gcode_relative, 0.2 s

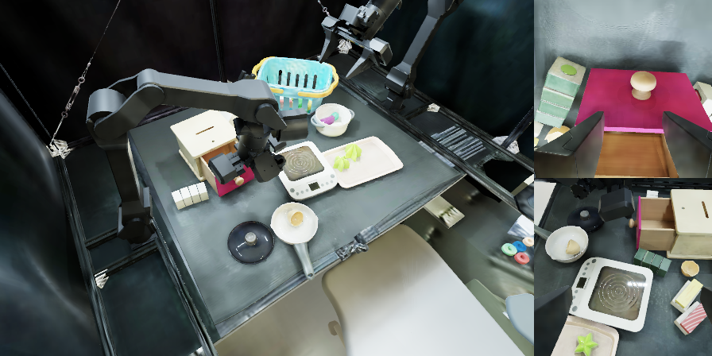R -17 -108 293, -5 75 -66, 100 6 -1, 86. L -31 173 119, 34 2 -94, -8 100 -1, 39. Camera -474 402 683, 52 -35 -78, -56 -83 0

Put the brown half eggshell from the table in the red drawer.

T2 G91 G1 X27.1 Y-30.5 Z4.4 A-3.7 B1.0 C16.4 S32.4
